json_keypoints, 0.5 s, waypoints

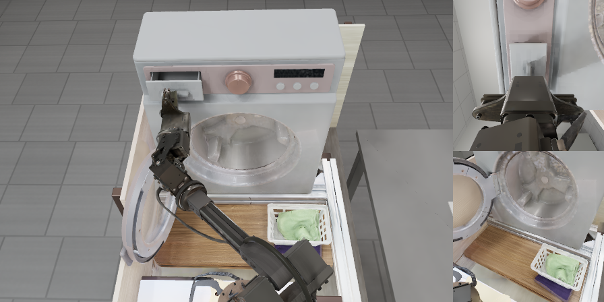R 298 130 426, 100 3 -1, -1 0 -100, 7. Camera -201 -1 927, 60 5 -80, 3 -100 -4
{"arm": {"points": [178.1, 126.9, 427.6, 298.2, 130.3, 439.4, 297.8, 130.3, 412.5]}}

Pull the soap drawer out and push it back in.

{"arm": {"points": [152.8, 127.8, 428.6, 272.9, 129.2, 436.3, 272.5, 129.3, 416.3]}}
